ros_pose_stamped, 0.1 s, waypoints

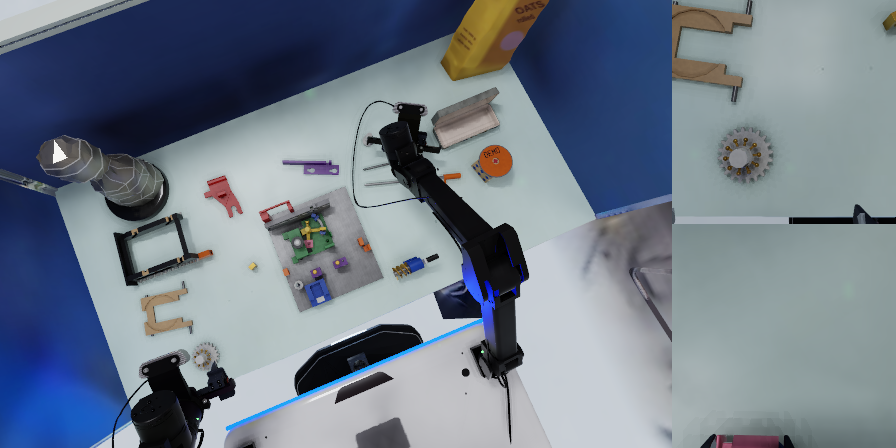R 574 -332 16, 60 -37 -71, -52 -85 0, 28. L 230 272 194, 47 -1 -88, -2 -100 0, 79. Camera 284 -35 968, 14 -6 -99, -37 -93 0
right_pose: {position: {x: 0.5736, y: -0.3324, z: 0.0162}, orientation: {x: 0.889, y: -0.250, z: 0.369, w: 0.105}}
right_gripper: {position: 0.0278}
left_pose: {position: {x: 0.2297, y: 0.2720, z: 0.1938}, orientation: {x: 0.971, y: -0.010, z: 0.240, w: 0.004}}
left_gripper: {position: 0.0786}

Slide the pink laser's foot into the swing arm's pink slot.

right_pose: {position: {x: 0.5731, y: -0.3325, z: 0.0221}, orientation: {x: 0.890, y: -0.252, z: 0.364, w: 0.108}}
right_gripper: {position: 0.0000}
left_pose: {position: {x: 0.2295, y: 0.2721, z: 0.1936}, orientation: {x: 0.971, y: -0.009, z: 0.238, w: 0.005}}
left_gripper: {position: 0.0787}
